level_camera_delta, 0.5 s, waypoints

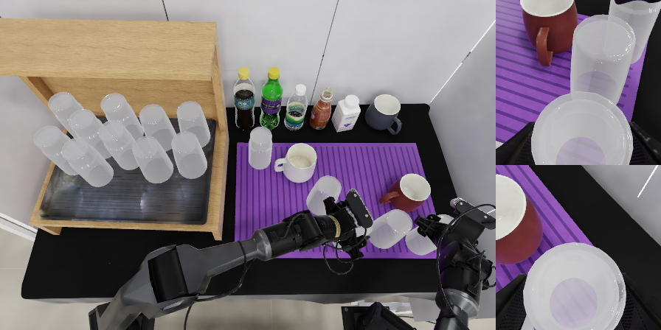R 459 734 212, 39 76 51, 79 0 -61, 60. L 257 733 220, 70 67 25, 33 0 -94, 60. Camera 865, -1 89 46, 100 1 0

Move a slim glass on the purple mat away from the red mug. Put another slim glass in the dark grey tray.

R415453428503482498459 L372427518501486498459
